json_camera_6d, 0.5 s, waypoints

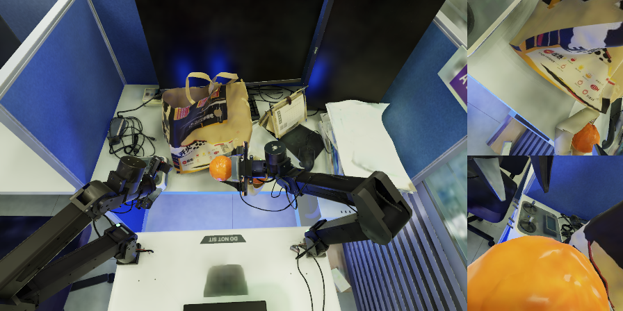R -36 42 783, -97 1 22, 1 -99 10, 73. L -218 73 771, 31 -12 94, 48 -84 -27, 87. Camera 838, 2 -56 -83
{"right": {"position": [-0.036, 0.042, 0.783], "rotation": [-0.223, -0.101, -0.970, 0.010, -0.995, 0.101], "gripper": 0.073}, "left": {"position": [-0.218, 0.073, 0.771], "rotation": [-0.819, -0.537, 0.203, 0.482, -0.835, -0.266], "gripper": 0.087}}

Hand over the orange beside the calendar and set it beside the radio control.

{"right": {"position": [-0.081, 0.045, 0.764], "rotation": [-0.072, 0.063, -0.995, -0.104, -0.993, -0.055], "gripper": 0.033}, "left": {"position": [-0.187, 0.074, 0.750], "rotation": [-0.582, -0.766, 0.273, 0.592, -0.629, -0.504], "gripper": 0.087}}
